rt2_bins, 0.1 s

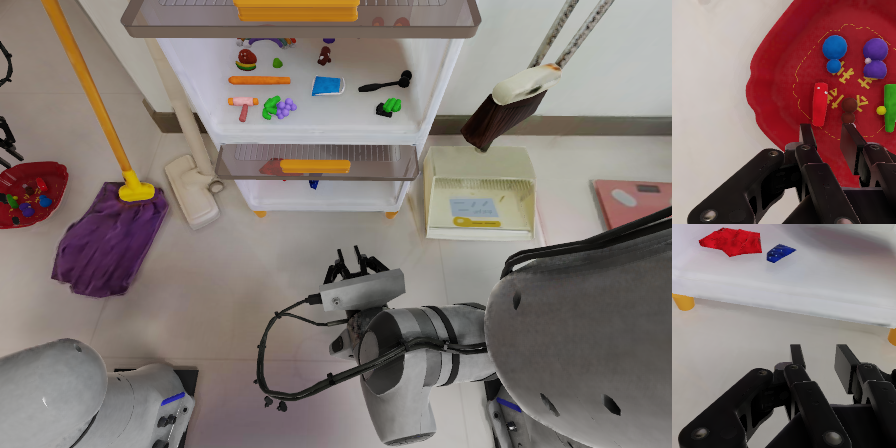R 288 -16 101, 88 21 -42, 23 -97 0, 32. L 534 846 94, -15 -19 -97, -71 71 -2, 28. Camera 66 3 711, 43 1 -90, 2 -100 -1

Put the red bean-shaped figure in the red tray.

0 128 128 128 128 128 128 162 128 128 128 128 128 128 174
